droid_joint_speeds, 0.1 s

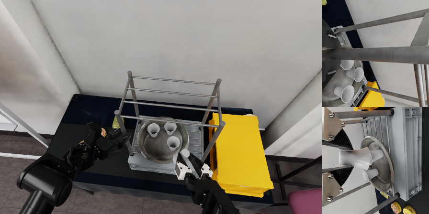R joints -25 -64 71 -143 99 3 59, 427 -62 327, 76 31 -57, -15 94 30, 40. L joints 13 33 0 -126 25 45 -17, 493 192 349, 74 -47 -47, -53 -85 0, 18. Camera 152 3 1051, 57 7 -82, 12 -99 0

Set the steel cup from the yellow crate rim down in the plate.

[-0.14, 0.30, 0.04, 0.11, 0.02, -0.28, 0.27, 1.00, 0.00, 0.00, 0.00, 0.00, 0.00, 0.00, 0.00, 1.00]
